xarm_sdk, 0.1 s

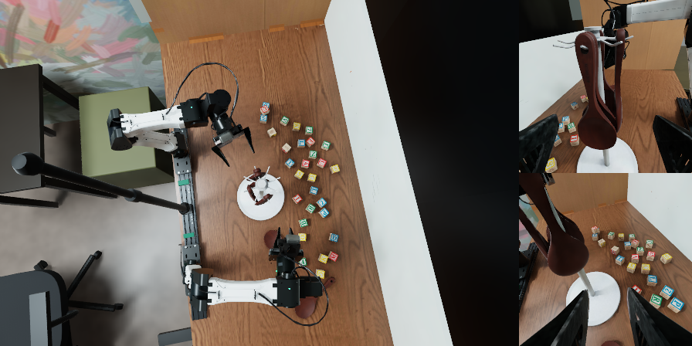R 377 -149 311, 15 92 -36, 98 -19 -8, 35. L 268 110 356, 34 -94 -10, -94 -33 -7, 91. Camera 299 -120 1261, 3 18 -98, 99 -15 0
right.set_servo_cartesian([377.0, -149.1, 310.6, -167.4, -68.1, 67.1])
right.set_gripper_position(325)
left.set_servo_cartesian([268.2, 110.3, 355.7, -143.4, -83.1, -106.9])
left.set_gripper_position(838)

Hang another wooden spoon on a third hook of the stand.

right.set_servo_cartesian([424.1, -209.7, 248.5, -168.8, -49.8, 59.7])
right.set_gripper_position(335)
left.set_servo_cartesian([258.9, 114.3, 346.9, -144.8, -83.3, -104.6])
left.set_gripper_position(850)
